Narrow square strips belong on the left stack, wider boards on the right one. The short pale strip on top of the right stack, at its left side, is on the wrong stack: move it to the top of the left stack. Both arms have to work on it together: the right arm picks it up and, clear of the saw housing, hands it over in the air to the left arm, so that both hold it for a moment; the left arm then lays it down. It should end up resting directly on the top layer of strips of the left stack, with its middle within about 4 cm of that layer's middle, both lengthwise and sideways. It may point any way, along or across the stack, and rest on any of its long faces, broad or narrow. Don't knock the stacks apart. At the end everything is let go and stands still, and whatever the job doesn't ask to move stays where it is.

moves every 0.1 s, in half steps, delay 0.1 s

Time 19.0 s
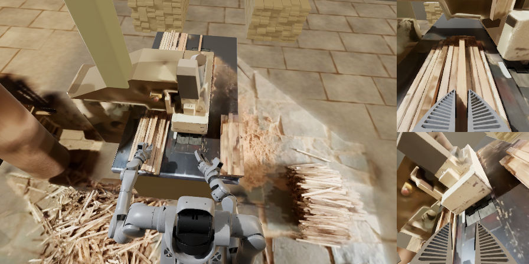C557 R507802403467539586569572494046e540784249 L416838438508559581600499491022e399777286

L498506530
L498506528
L498504524
L499502518
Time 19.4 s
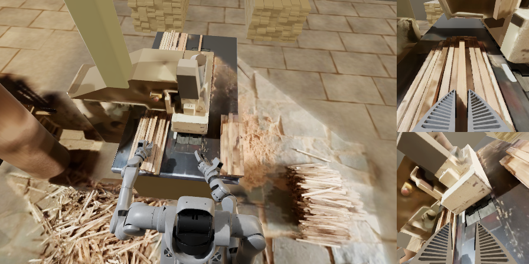C557 R507802403467539586569572494046e540784249 L415840443508558581600499491022e399777291

L501500512
L501502510
L501504510
L501504512
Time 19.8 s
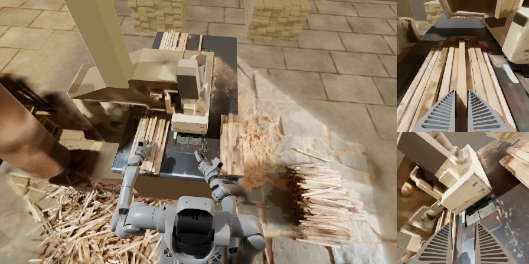C557 R507802403467539586569572494046e540784249 L415841445508558581600499491022e399777293

L501504510
L501506510
L502504506
hold
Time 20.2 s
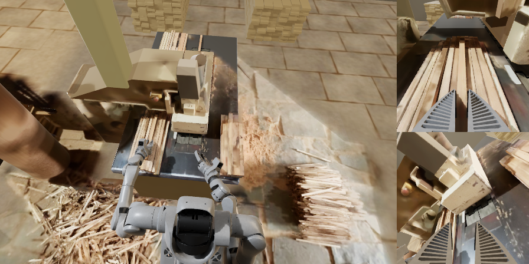C557 R507802403467539586569572494046e540784249 L415842447508558581600500491022e400777294

hold
hold
L502502500500500502519
L502502500500500502519
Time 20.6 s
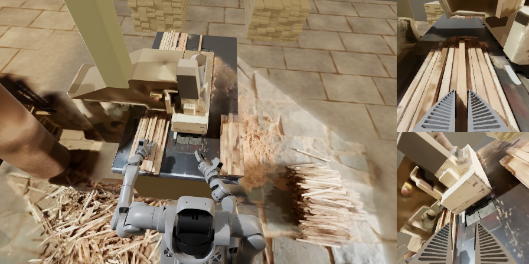C557 R507802403467539586569572494046e540784249 L415842447507558581600500491024e400777294

L500500500500500502514
hold
hold
hold
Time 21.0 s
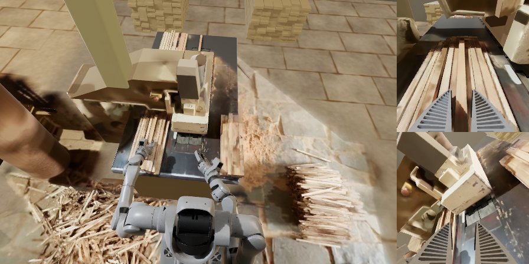C557 R507802403467539586569572494046e540784249 L415842447507558581600501491039e400777294

hold
L499474488500500500509
L498448476500500500509
L495428456500500500506
L497422440
L499434440
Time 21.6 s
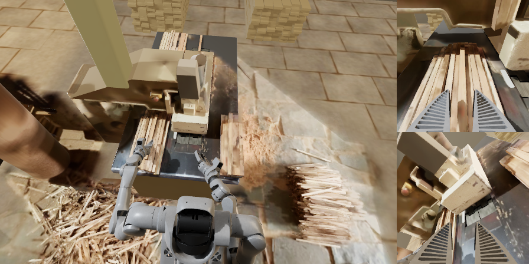C557 R507802403467539586569572494046e540784249 L414830442507557582600501491047e398776289

L500448448
L501476468
L503496488
L502502496
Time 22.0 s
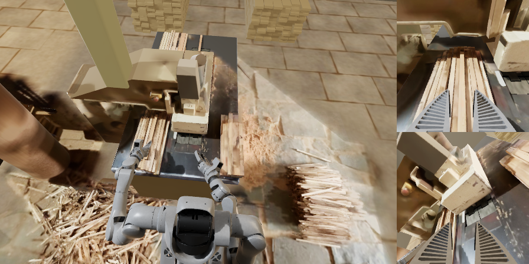C557 R507802403467539586569572494046e540784249 L414821434507557582600502491047e397775282

hold
hold
hold
hold
hold
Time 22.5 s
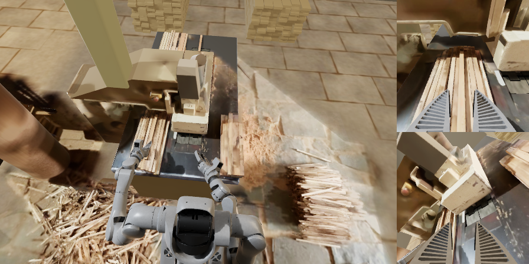C557 R507802403467539586569572494046e540784249 L414821433507558581600501491047e397775282

hold
hold
hold
hold
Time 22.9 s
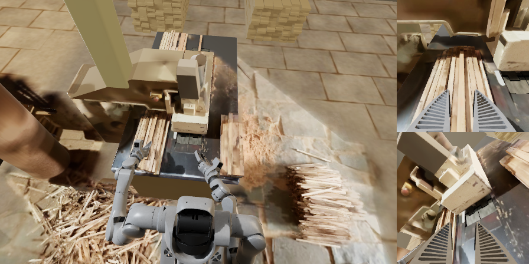C557 R507802403467539586569572494046e540784249 L414821433507558581600501491047e397775282

hold
hold
hold
hold
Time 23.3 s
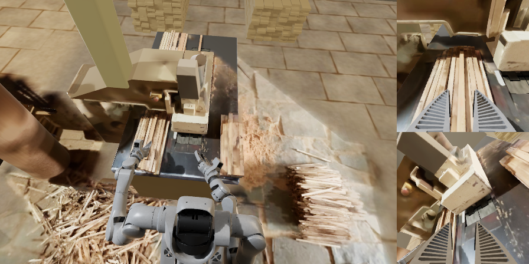C557 R507802403467539586569572494046e540784249 L414821433507558581600501491047e397775282

done
